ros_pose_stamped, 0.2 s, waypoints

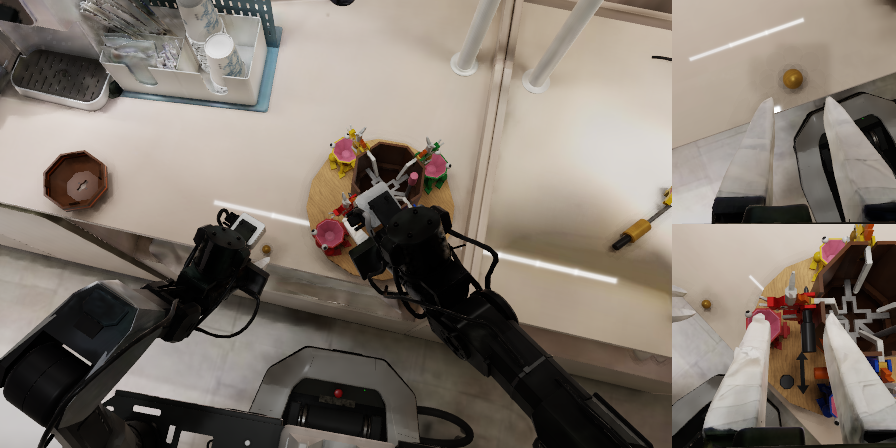R 383 24 230, 57 51 -64, 69 -72 4, 32. L 335 197 50, 51 -21 -83, -37 -93 0, 33. Camera 164 24 935, 27 5 -96, 17 -99 0
right_pose: {position: {x: 0.3834, y: 0.0245, z: 0.2296}, orientation: {x: -0.837, y: -0.347, z: -0.398, w: 0.143}}
right_gripper: {position: 0.0316}
left_pose: {position: {x: 0.3346, y: 0.1970, z: 0.0501}, orientation: {x: 0.940, y: -0.181, z: 0.285, w: 0.055}}
left_gripper: {position: 0.0332}

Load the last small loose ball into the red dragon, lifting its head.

right_pose: {position: {x: 0.3834, y: 0.0245, z: 0.2297}, orientation: {x: -0.837, y: -0.347, z: -0.398, w: 0.143}}
right_gripper: {position: 0.0318}
left_pose: {position: {x: 0.3397, y: 0.1951, z: 0.0431}, orientation: {x: 0.938, y: -0.181, z: 0.290, w: 0.056}}
left_gripper: {position: 0.0340}
